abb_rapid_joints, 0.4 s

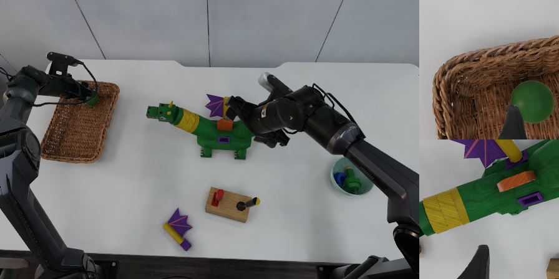R joints 33 94 -76 5 49 58, 338 -66 239, 32 36 -88, -39 -79 -47, 86. L joints 19 129 -100 -27 40 51, 538 427 119, 52 -11 -85, -24 -97 -3, 54. Camera -3 -1 855, 44 3 -90, 1 -100 -3
T_ROB_R: MoveAbsJ [33.4,93.6,-76.4,5.4,49.1,58.5], vmax, fine, tool0;
T_ROB_R: g_MoveTo 86.0;
T_ROB_L: MoveAbsJ [19.4,128.8,-99.8,-26.6,39.8,50.7], vmax, fine, tool0;
T_ROB_L: g_MoveTo 54.2;

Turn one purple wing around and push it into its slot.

T_ROB_R: MoveAbsJ [45.1,116.2,-94.4,-37.1,50.0,71.8], vmax, fine, tool0;
T_ROB_R: g_MoveTo 86.2;
T_ROB_L: MoveAbsJ [19.9,128.0,-99.6,-25.1,41.2,49.0], vmax, fine, tool0;
T_ROB_L: g_MoveTo 54.4;
